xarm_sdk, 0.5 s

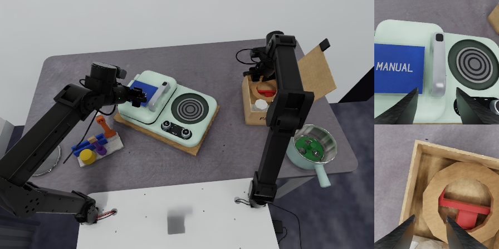R 449 -392 143, 24 0 -97, 5 -100 1, 33. L 340 90 256, 55 -46 -69, -50 -85 17, 42. Camera -146 -44 865, 50 -3 -87, -9 -100 -1
right.set_servo_cartesian([449.1, -391.8, 143.3, 179.3, -14.0, 3.0])
right.set_gripper_position(324)
left.set_servo_cartesian([340.4, 90.1, 256.2, 166.3, -44.5, -20.7])
left.set_gripper_position(404)

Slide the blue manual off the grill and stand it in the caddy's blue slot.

right.set_servo_cartesian([449.1, -391.4, 142.7, 179.3, -14.0, 3.0])
right.set_gripper_position(333)
left.set_servo_cartesian([398.6, 105.8, 221.2, 172.6, -35.4, -26.5])
left.set_gripper_position(488)
